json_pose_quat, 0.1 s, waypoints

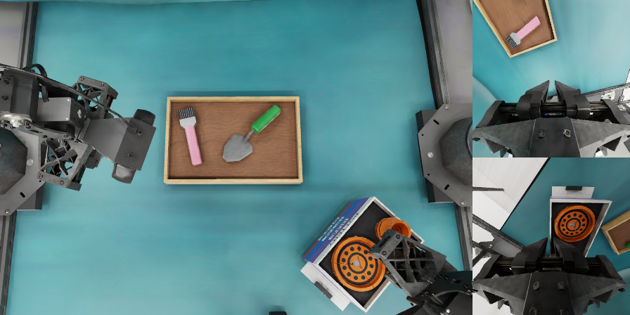R -206 -258 122, 0 -2 -100, 70 71 -1, 13. L 0 212 153, 0 -1 -100, -95 31 0, 12. Camera -128 -3 673, 20 0 -98, -2 -100 0
{"right": {"position": [-0.206, -0.258, 0.122], "rotation": [0.004, 0.381, 0.925, -0.009], "gripper": 0.013}, "left": {"position": [0.000, 0.212, 0.153], "rotation": [0.002, 0.586, -0.810, 0.004], "gripper": 0.012}}

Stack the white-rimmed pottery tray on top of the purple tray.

{"right": {"position": [-0.207, -0.257, 0.160], "rotation": [-0.003, 0.381, 0.925, -0.007], "gripper": 0.012}, "left": {"position": [-0.001, 0.212, 0.153], "rotation": [0.003, 0.588, -0.809, 0.003]}}
